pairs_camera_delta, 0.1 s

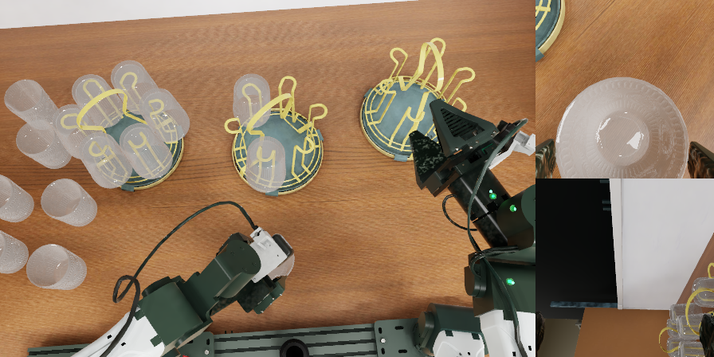R 222 -75 623, -48 -82 30, 2 33 94, 93. L -1 149 796, 52 -14 84, 63 72 -28, 79. Camera 903, -2 -34 -94

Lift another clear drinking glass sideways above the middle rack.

R: grip=+1 | L: position x=-9 y=+14 z=+22 rotation rx=-3.4 ry=-3.6 rz=+1.3 grip=-1
